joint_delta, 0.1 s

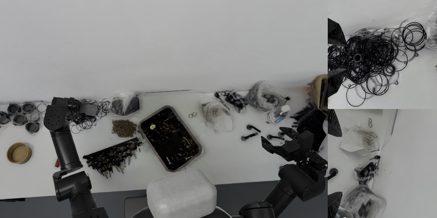R joints 3 -6 -48 -129 32 47 93, 374 -450 223, 76 30 -58, 36 -93 -1, 92. L joints -40 24 8 -57 -82 -28 -79, 585 453 92, 26 10 -96, -95 21 -23, 39. Camera 78 37 1341, 36 -2 -93, -7 -100 0

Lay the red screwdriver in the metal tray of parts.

L509501502489502516499501
